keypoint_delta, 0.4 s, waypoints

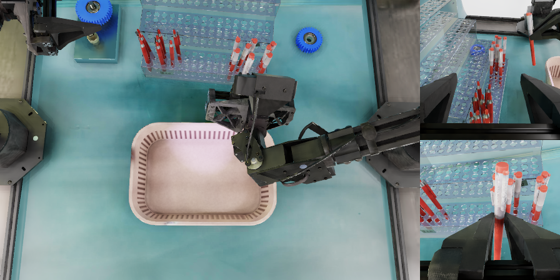R 77 603 251, -5 45 89, 99 15 -2, 8. L -187 521 341, 99 13 9, 9 -1 -100, 62. Camera 793, 2 98 21, 100 -2 0

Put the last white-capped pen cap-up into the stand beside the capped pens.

R523549534498447518483438522 L500500500500500495500500504
